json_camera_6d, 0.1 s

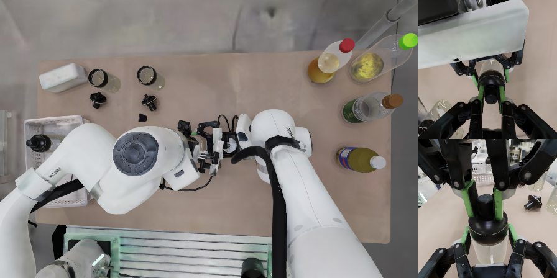R -60 21 796, -93 4 37, -4 -100 1, 63. L -62 21 734, 15 0 99, -20 98 3, 22. Camera 852, -14 -1 -99
{"right": {"position": [-0.060, 0.021, 0.796], "rotation": [-0.370, 0.003, -0.929, -0.035, -0.999, 0.011], "gripper": 0.063}, "left": {"position": [-0.062, 0.021, 0.734], "rotation": [0.969, 0.202, -0.142, -0.199, 0.979, 0.032], "gripper": 0.022}}

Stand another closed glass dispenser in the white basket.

{"right": {"position": [-0.060, 0.021, 0.796], "rotation": [-0.371, 0.003, -0.929, -0.036, -0.999, 0.011], "gripper": 0.022}, "left": {"position": [-0.062, 0.021, 0.734], "rotation": [0.964, 0.227, -0.140, -0.224, 0.974, 0.036], "gripper": 0.000}}
